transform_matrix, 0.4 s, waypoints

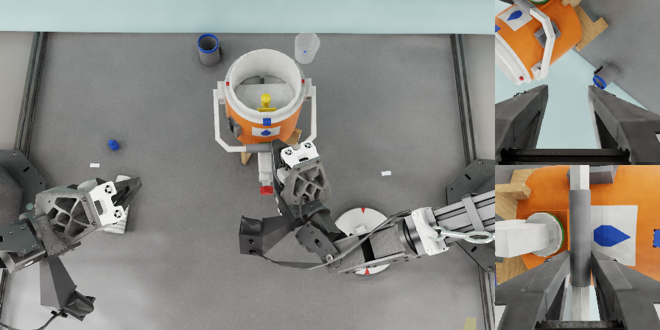R 77 -51 143, 84 42 -35, 37 3 93, 13. L -10 155 224, 51 -62 -60, 3 71 -70, 28. Camera -145 -12 810, 28 1 -96, 2 -100 0
right matrix: -0.400 0.372 0.838 0.077 0.907 0.029 0.420 -0.051 0.132 0.928 -0.349 0.143; gripper: 0.013
left matrix: -0.860 0.034 0.510 -0.010 -0.337 0.713 -0.615 0.155 -0.384 -0.701 -0.601 0.224; gripper: 0.028

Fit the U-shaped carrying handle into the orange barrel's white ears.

right matrix: -0.368 0.552 0.748 0.074 0.908 0.039 0.417 -0.050 0.201 0.833 -0.516 0.162; gripper: 0.009
left matrix: -0.860 0.034 0.510 -0.010 -0.336 0.713 -0.615 0.156 -0.385 -0.700 -0.602 0.224
